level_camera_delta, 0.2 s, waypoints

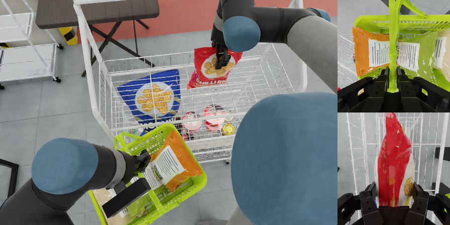R 170 608 495, 0 100 0, 14 0 -99, 58. L -78 576 102, 24 96 14, -80 27 -53, 11. Camera 1651, 0 91 42, 100 -1 0

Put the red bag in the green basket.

R505443476499500500499 L500500500500500500489
